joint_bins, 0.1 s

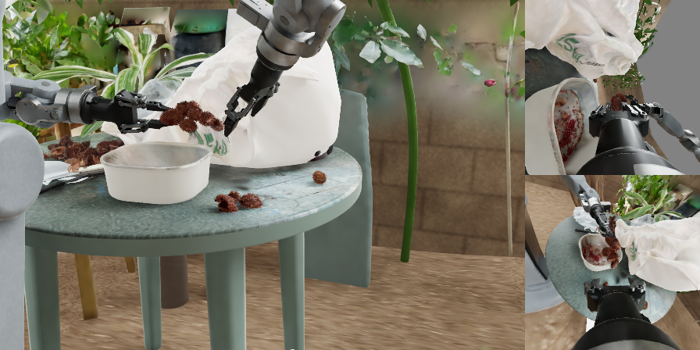R joints -33 -16 -38 114 36 10 -32, 340 -359 160, 41 51 -76, 91 -30 29, 84. L joints 36 -58 39 -89 -112 25 18, 386 -190 156, 11 -99 -6, -20 -9 98, 29. Camera -605 -702 359, 91 29 -29, 30 -95 0

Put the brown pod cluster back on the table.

128 124 133 136 122 127 132 211 128 128 128 128 128 128 128 0
